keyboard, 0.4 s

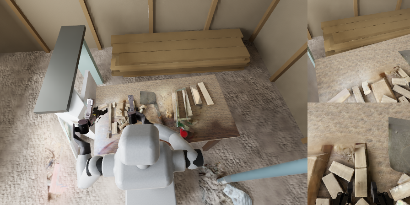R -186 1247 642, -10 71 70, 99 1 14, 32. L -412 1111 563, 17 57 80, 98 0 -21, 71. Camera 1279, -1 87 49, 100 1 0

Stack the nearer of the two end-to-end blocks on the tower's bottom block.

R> a1 f9 w1 x1
